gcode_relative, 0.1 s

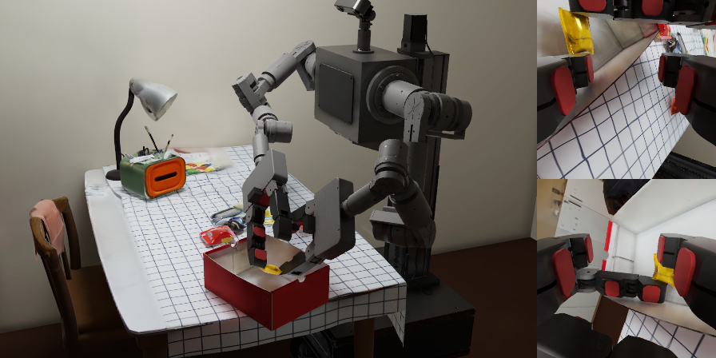R 442 371 130, 24 86 -46, 33 -51 -79, 106. L 369 306 84, 24 -72 -65, -33 -69 64, 106. Camera 943 1740 851, -32 -88 -34, -94 34 0

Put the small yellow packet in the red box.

T1 G91 G1 X-0.4 Y0.0 Z-0.2 A-0.1 B-0.2 C0.0 S106.0
T2 G91 G1 X-0.5 Y-0.7 Z0.0 A-0.2 B-0.1 C-0.1 S106.0
